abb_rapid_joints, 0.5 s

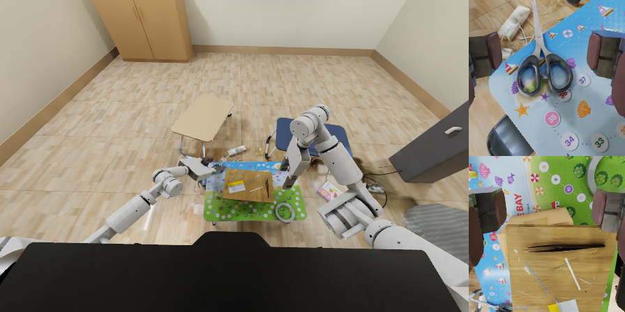R joints 139 -94 55 77 26 -118 -47, 500 -289 175, 0 0 -100, -100 7 0, 101. L joints -92 -89 126 -85 -5 37 6, 660 104 60, 59 -47 -66, -65 -76 -4, 101. Torso joints 39. Base. Camera 65 -3 962, 59 0 -80, 2 -100 2
T_ROB_R: MoveAbsJ [138.6,-94.1,54.7,76.5,26.4,-117.9,-47.2], vmax, fine, tool0;
T_ROB_R: g_MoveTo 101.0;
T_ROB_L: MoveAbsJ [-91.5,-89.4,126.1,-85.2,-5.5,37.2,6.1], vmax, fine, tool0;
T_ROB_L: g_MoveTo 101.4;
Set_torso [39.0];
Set_base [0.0,0.0,0.0];

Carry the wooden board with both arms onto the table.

T_ROB_L: MoveAbsJ [-107.4,-85.0,134.5,-91.6,-17.1,64.3,8.9], vmax, fine, tool0;
Set_base [-0.2,0.2,0.0];
